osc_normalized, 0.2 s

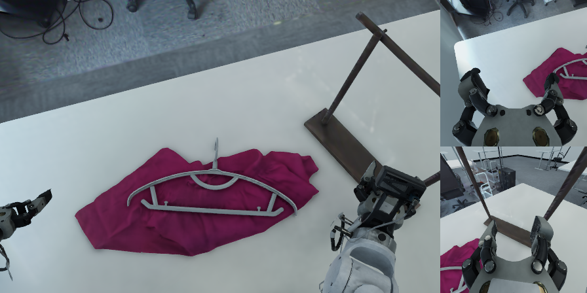R 359 -388 235, 71 -69 -16, -70 -72 2, 73. L 552 334 201, 77 -24 -60, -29 -96 1, 120. Camera 237 5 918, 37 -12 -92, -30 -95 0

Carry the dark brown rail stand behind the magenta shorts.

[-0.183, -0.136, 0.038, 0.000, -0.025, -0.226, -0.21, 0.000, 0.000, 0.000, 0.000, 0.000, 0.000, -1.00]
